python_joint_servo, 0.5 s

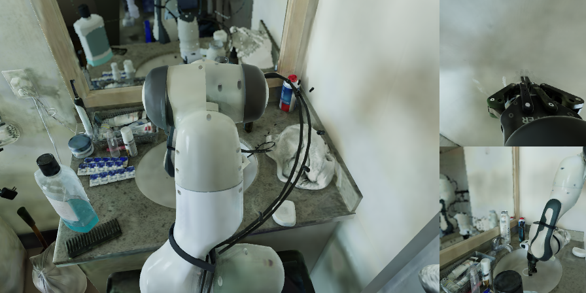R joints -5 30 0 -140 10 179 -54, 495 -61 -113, 13 -1 -99, -60 79 -9, 7. Camera -218 20 867, 67 -10 -74, -15 -99 0
arm.servo_j([-0.090, 0.530, -0.006, -2.445, 0.174, 3.117, -0.941])
arm.gripper.move(0.007)

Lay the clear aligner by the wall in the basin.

arm.servo_j([-0.069, 0.565, -0.030, -2.407, 0.171, 3.115, -0.941])
arm.gripper.move(0.032)
